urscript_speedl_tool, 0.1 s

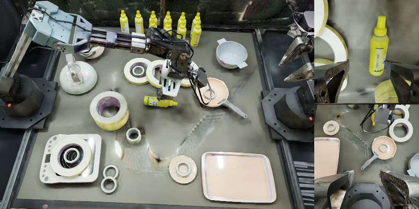R 340 462 351, -51 86 0, 0 0 100, 42. L 25 670 420, -21 98 1, -10 -1 -100, 55. Camera 730, 1 88 48, 100 -2 0

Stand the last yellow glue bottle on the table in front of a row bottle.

speedl(in_tool([0.000, 0.000, 0.000, 0.00, 0.00, 0.00]), a=5) # right
rq_move(54) # right
speedl(in_tool([-0.007, 0.097, 0.133, 0.03, -0.08, 0.03]), a=5) # left
rq_move(0) # left
